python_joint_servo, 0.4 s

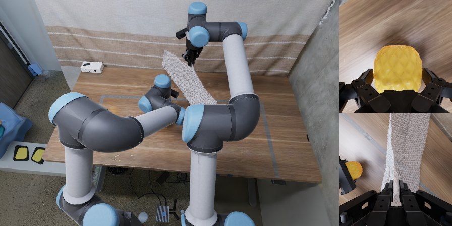R joints -177 -51 42 -81 -90 -39, 747 -73 310, 0 1 -100, 67 -74 0, 9. L joints -211 -64 103 -129 -90 -2, 577 62 56, 0 0 -100, -49 -87 0, 85. Camera -88 -5 1046, 57 3 -82, 5 -100 0
right.servo_j([-3.084, -0.889, 0.740, -1.421, -1.567, -0.675])
right.gripper.move(0.009)
left.servo_j([-3.677, -1.118, 1.793, -2.245, -1.572, -0.028])
left.gripper.move(0.085)

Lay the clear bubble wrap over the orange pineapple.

right.gripper.move(0.000)
left.servo_j([-3.678, -1.139, 1.781, -2.212, -1.572, -0.031])
